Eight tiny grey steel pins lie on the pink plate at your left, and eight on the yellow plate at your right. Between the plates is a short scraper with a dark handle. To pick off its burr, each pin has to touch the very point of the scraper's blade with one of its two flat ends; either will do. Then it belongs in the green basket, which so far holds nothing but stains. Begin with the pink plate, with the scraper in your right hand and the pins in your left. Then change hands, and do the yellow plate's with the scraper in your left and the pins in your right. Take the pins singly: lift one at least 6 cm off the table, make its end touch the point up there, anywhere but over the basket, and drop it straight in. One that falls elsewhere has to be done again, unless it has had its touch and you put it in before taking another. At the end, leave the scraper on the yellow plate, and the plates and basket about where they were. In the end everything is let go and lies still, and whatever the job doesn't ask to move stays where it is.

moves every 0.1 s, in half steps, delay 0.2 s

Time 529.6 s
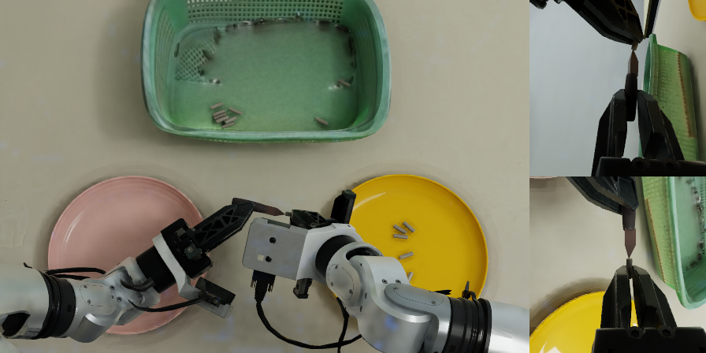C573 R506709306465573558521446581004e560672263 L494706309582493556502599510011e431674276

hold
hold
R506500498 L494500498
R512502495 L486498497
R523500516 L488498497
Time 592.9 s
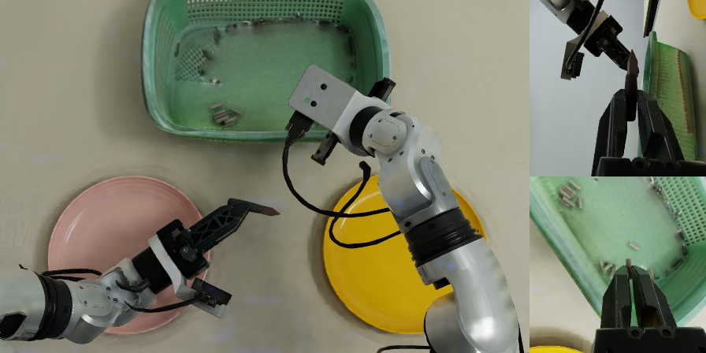C573 R514710342458572556553469579005e545676273 L493706309582493557503600509011e430674275

R500494502
R498494502
R498494500
R498494500
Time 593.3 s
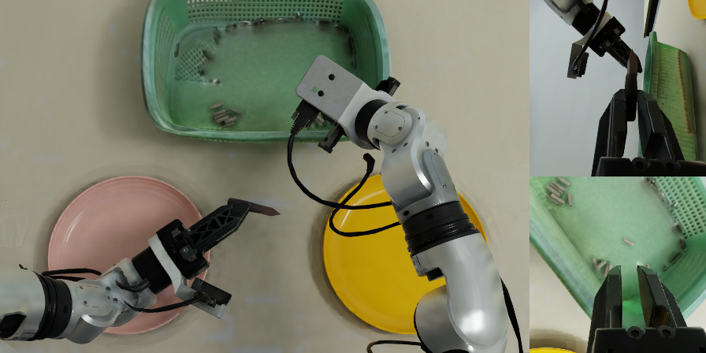C573 R515711343459572556555471578014e543675274 L493706309582493557503600509011e430674275

R498496500
hold
hold
hold
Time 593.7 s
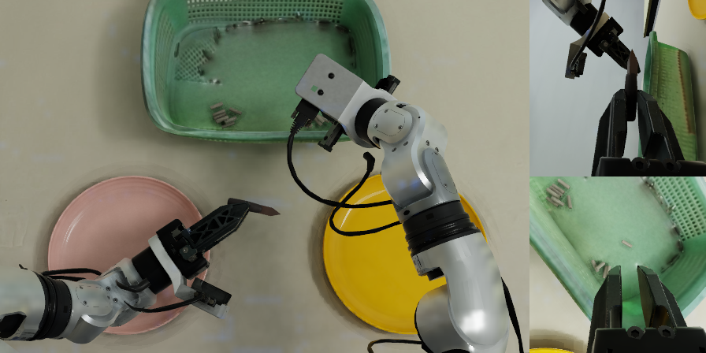C573 R515710343459572556555470578014e544675274 L493706309582493557503600509011e430674275

hold
hold
R519494490500504506540 L500494500
R537488483501510512540 L500488500
R564474469502518522533 L508494497490498501490
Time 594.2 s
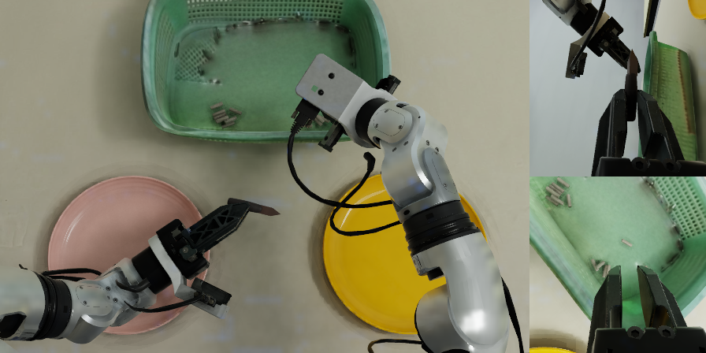C573 R516710343460572556555470578020e545675274 L493706309582492557503600509011e430674275

R575464458502520530514 L516506495480496502490
R587458453505524534505 L526512496462494503490
R583456453507522536500 L534514497450492504490
R585460455509526533500 L546518494434490503490
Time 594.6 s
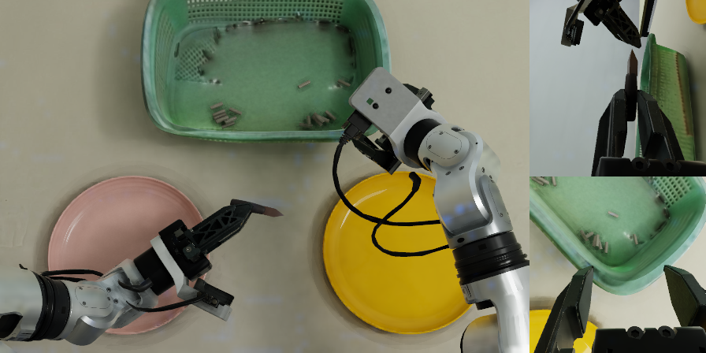C573 R530708337459568561567477571059e555676266 L494706309582497558501600503011e430673276

R591466455511528531500 L553524490422486504490
R591474455514532527500 L559526487416486505490
R593480455516534525500 L559526487414486507490
R595486456518536521500 L559526487412486507490e538504521
